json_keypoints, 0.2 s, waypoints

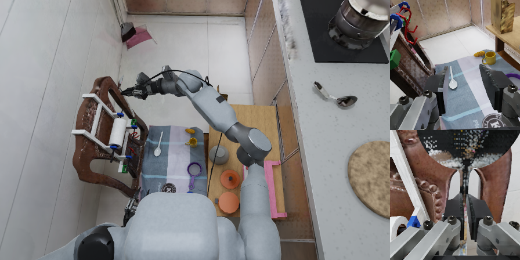R 582 296 522, -3 95 -32, 98 -3 -18, 8. L 217 192 319, 94 -17 -31, -21 -97 -13, 34. Camera 28 -34 1420, 41 2 -91, 5 -100 1
{"right": {"points": [585.9, 182.0, 560.0, 568.1, 296.2, 524.7, 595.9, 295.4, 519.5]}, "left": {"points": [104.6, 211.9, 356.5, 211.2, 166.0, 315.8, 222.7, 218.3, 322.6]}}

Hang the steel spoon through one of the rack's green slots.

{"right": {"points": [585.7, 192.3, 556.4, 572.5, 306.2, 519.5, 592.2, 305.5, 515.8]}, "left": {"points": [90.0, 213.8, 364.0, 195.3, 166.7, 321.3, 206.6, 219.6, 325.3]}}
